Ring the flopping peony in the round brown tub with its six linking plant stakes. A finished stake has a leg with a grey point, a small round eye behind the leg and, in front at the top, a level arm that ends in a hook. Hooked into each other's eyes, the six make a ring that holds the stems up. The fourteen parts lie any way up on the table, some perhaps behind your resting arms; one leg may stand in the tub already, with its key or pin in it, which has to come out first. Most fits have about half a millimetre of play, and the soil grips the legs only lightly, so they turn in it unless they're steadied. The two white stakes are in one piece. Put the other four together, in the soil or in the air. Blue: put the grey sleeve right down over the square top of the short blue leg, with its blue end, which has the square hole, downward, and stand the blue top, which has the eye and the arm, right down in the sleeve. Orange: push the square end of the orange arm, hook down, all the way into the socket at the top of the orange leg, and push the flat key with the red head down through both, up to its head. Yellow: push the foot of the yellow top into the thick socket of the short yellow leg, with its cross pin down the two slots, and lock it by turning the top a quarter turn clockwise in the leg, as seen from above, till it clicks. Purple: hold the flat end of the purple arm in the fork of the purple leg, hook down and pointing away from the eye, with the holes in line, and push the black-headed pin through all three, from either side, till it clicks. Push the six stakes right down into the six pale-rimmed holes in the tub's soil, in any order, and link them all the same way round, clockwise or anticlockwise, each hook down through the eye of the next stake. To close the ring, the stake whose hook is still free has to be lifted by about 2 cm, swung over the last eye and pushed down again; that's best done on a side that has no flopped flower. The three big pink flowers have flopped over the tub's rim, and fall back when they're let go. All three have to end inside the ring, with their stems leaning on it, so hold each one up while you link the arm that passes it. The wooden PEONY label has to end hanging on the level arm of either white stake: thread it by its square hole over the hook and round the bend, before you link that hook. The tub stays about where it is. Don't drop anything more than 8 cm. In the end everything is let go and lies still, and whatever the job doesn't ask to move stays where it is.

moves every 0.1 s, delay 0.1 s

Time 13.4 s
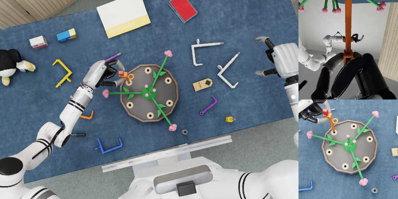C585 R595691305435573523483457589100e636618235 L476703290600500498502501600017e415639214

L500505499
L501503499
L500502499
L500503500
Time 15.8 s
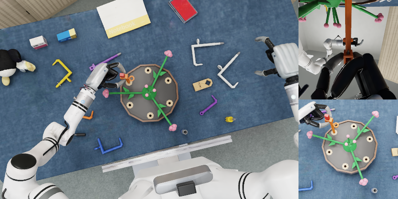C585 R595691305435573523483457589100e636618235 L476713291600500498502501600017e418647215

L501505499
L500505499
L500505499
L501504499
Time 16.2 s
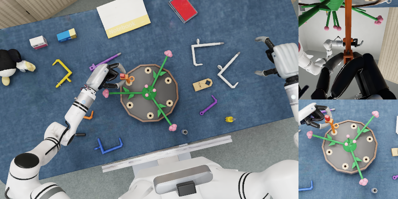C585 R595691305435573523483457589100e636618235 L476714290600500498502501600017e419649215

L500503499
L500503499
L500504499
L500504499
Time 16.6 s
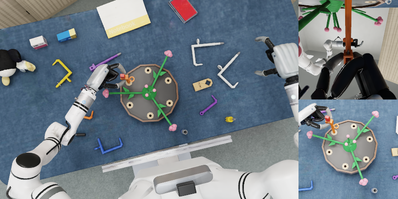C585 R595691305435573523483457589100e636618235 L476715290600500498502501600017e420650215

L500504499
L501504499
L500500500
L500500500500500500490
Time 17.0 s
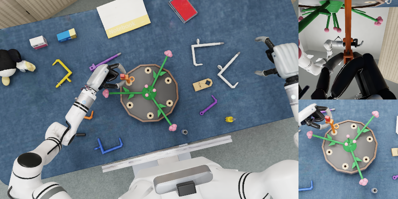C585 R595691305435573523483457589100e636618235 L476716290600500498502500600017e420651215

hold
hold
hold
hold
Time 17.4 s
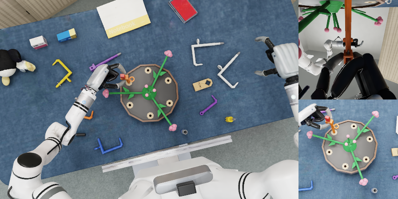C585 R595691305435573523483457589100e636618235 L476716290600500498502500600017e420651215

L500500500500500500525
L500500500500500500525
L500500500500500500514
L500500500500500500505
hold
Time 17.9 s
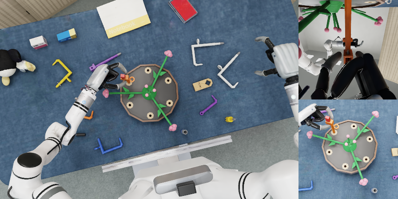C585 R595691305435573523483457589100e636618235 L476716290600500498502500600030e420650215

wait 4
L495497500
L490493500
L486489501
L486487500500500501500
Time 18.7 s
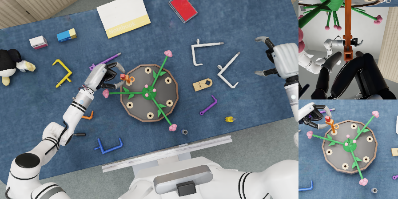C585 R595691305435573523483457589100e636618235 L474714291600499498502501600030e419648214

L488483500501500508500
L490480500501500515500
L495479502500500517500
L499483502500500518500
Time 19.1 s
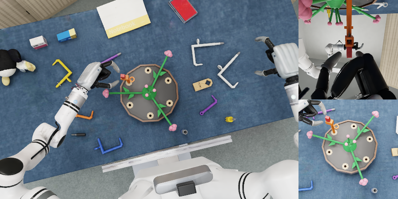C585 R595691305435573523483457589100e636618235 L470708290599515497503500600030e414637213

L502485502500499517500
L502485502500499517500
L503487501500499517500
L503488501500499517500
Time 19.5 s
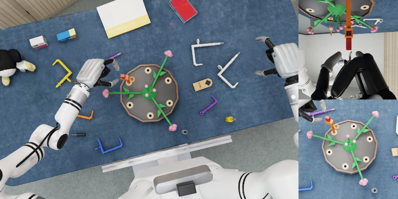C585 R595691305435573523483457589100e636618235 L471703290591542497504499600031e413622213

L503491501499498516500
L503492502500498517500
L503495501500499517500
L503497501500499518500
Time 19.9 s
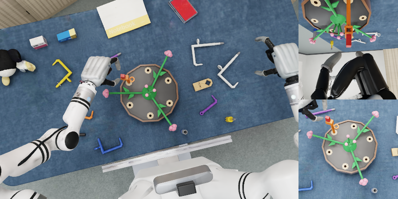C585 R595691305435573523483457589100e636618235 L472700290576565497503500600031e420610220

L503498501501499518500
L504497501501499518500
L504499500501499518500
L504499500501499518500
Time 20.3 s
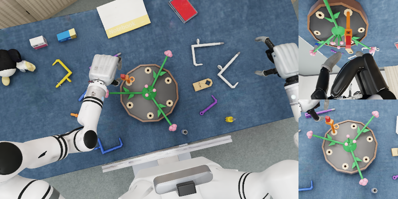C585 R595691305435573523483457589100e636618235 L473699290555583499503500600031e433601229

L504499500500500519500
L504499500500500519500
L505500499501500518500
L504500499501500518500
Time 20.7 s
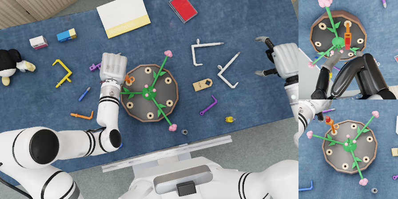C585 R595691305435573523483457589100e636618235 L474699291530595499503500600031e451598237

L504501500501500519500
L504502500501499519500
L505505499500500519500
L505506499501500519500
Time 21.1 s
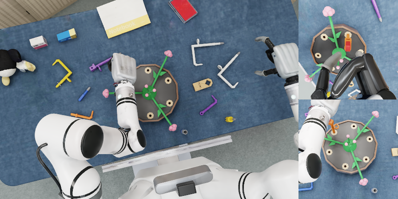C585 R595691305435573523483457589100e636618235 L476700291503600500503500600031e469601241

L505509499501500518500
L505511499501500519500
L504511499501500517500
L504510498500500514500
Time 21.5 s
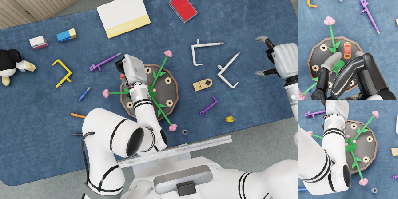C585 R595691305435573523483457589100e636618235 L477703291475597501504500600031e486609241

L502508499500500512500
L502504499501500506500
L501504499500500506500
L501505500501499509500
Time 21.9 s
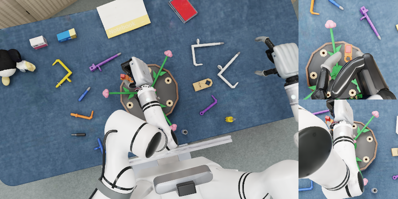C585 R595691305435573523483457589100e636618235 L478706290461592501504500600031e494617240

L503508499501500510500
L502507499500500509500
L501503500500500504500
hold
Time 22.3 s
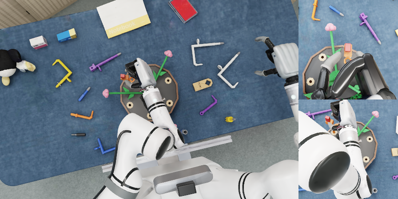C585 R595691305435573523483457589100e636618235 L479709290451587501504500600031e499623238

hold
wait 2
L498501500500500501496
L497504500500501501500
L498506500
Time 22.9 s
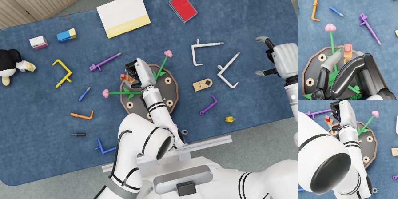C585 R595691305435573523483457589100e636618235 L478709290450587502504500600031e499624238

L497506500
L497507500
L498506500
L498506500
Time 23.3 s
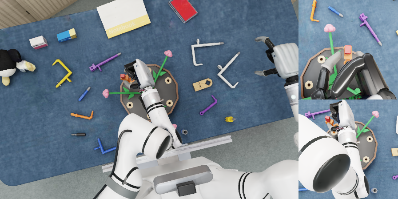C585 R595691305435573523483457589100e636618235 L477711290450586502504500600031e499626238

L498507500
L498507500
L498506500
L498505500
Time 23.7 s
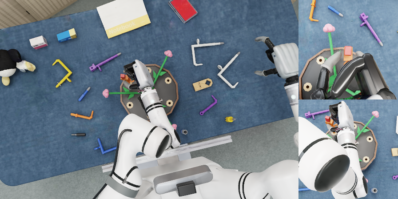C585 R595691305435573523483457589100e636618235 L476713290449586502504500600031e499628238

L499505500
L500504500
L500502500
hold
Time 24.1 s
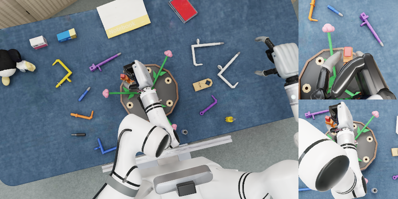C585 R595691305435573523483457589100e636618235 L476715290449586502504500600031e499630238

hold
hold
L500501500500501500471
L500501500500501500471
L499501499500500500488
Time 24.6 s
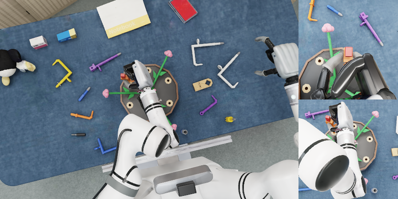C585 R595691305435573523483457589100e636618235 L476715291450586503505500600017e499630238

L499501499500500500488
L500501499500500500488
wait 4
L500501500500507500490
L500501500500515500490
L500501501499518500490
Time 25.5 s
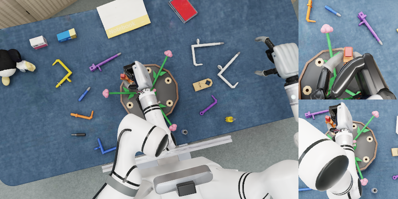C585 R595691305435573523483457589100e636618235 L476715291450586507512499599017e498630239

L500501501499518500490
L500501501499518501490
L501501501499518501490
L501501500499518501490
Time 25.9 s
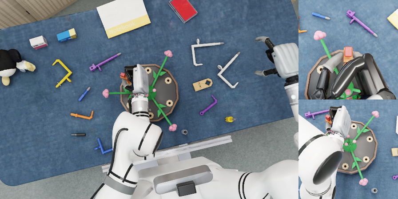C585 R595691305435573523483457589100e636618235 L476715291454587519537499593017e495630240

L501501500500518501490
L501501500500518500490e482509506
L500501500499518500490e479508507
L500501500499518500490
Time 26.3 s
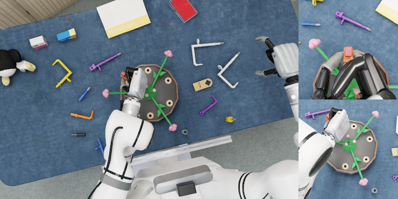C585 R595691305435573523483457589100e636618235 L476715292460586530559499581017e490634242

L501501499499518501490
L501501499500518501490
L500501500500518500490e476507504
L500501500500518500490e473504505
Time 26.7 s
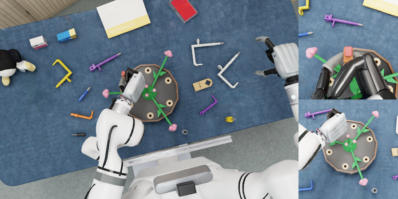C585 R595691305435573523483457589100e636618235 L477715292469586539578500563017e484637243

L500501500499517500490
L500501499499510501490
L500501499500503501490
hold
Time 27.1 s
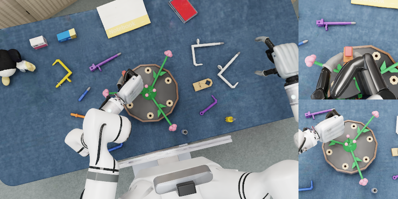C585 R595691305435573523483457589100e636618235 L477715292476586544588500548017e477639244

hold
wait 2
L499501500499500500525
L499501500499500500525
L499500499500500500514
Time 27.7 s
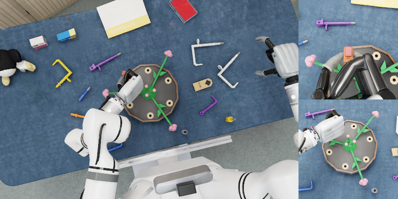C585 R595691305435573523483457589100e636618235 L477716292476587544588500548023e477639244

L502497501501501500505
L501498501
hold
hold
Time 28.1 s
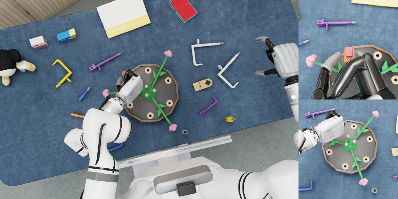C585 R595691305435573523483457589100e636618235 L477715292476586544588501547030e477639244

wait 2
L502494497
L504489494
L506484492501499499500
L506481491e498482503
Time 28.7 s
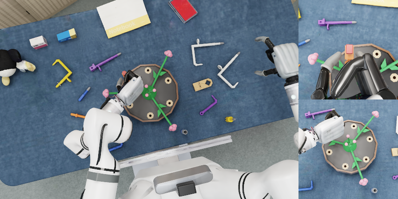C585 R595691305435573523483457589100e636618235 L477713290476586544588501547030e477636244

L502478498499494495500e492473504
L497475504496489491500
L492478509496487490500
L490482512496486490500
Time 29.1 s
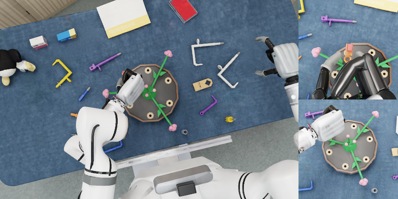C585 R595691305435573523483457589100e636618235 L477704289479590539582495557030e476627245

L489487513496485489500
L489490514496485489500
L488497513495485489500
L488501513495485489500e487485499
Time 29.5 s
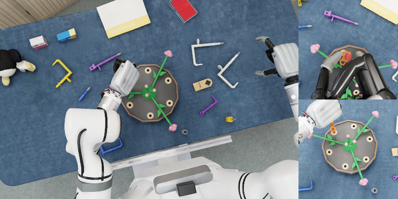C585 R595691305435573523483457589100e636618235 L473699295487595529567487573030e473617245

L488508513495485489500
L487512513495485489500
L488515512495485489500
L488515513495485489500
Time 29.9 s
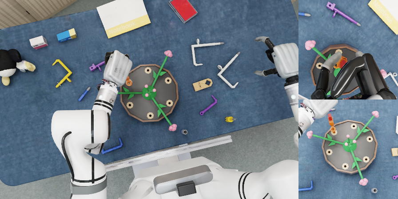C585 R595691305435573523483457589100e636618235 L469702300498598520547483587031e469614245

L488517513495485489500
L487517513495485489500
L488518512495485489500
L488519511495485489500
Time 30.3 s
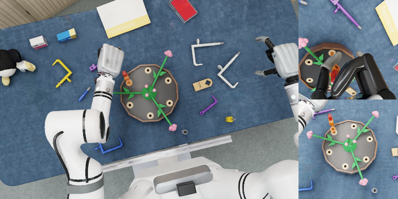C585 R595691305435573523483457589100e636618235 L464709306511598515524483595031e465615245

L489523511495485489500
L489527511494485489500
L489531510494485488500
L489533510495485488500e488522500
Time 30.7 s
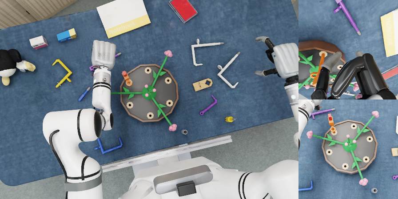C585 R595691305435573523483457589100e636618235 L459718311524596512501487599031e463620245

L493523505496491493500
L495524504496493494500
L494529507497491493500
L494532504496490493500
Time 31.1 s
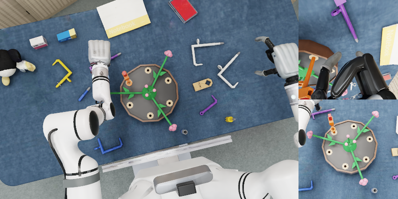C585 R595691305435573523483457589100e636618235 L456728315533594512485492599031e460627245

L497521501497494495500
L498516501498496496500
L497517503498496496500
L498517501498495496500
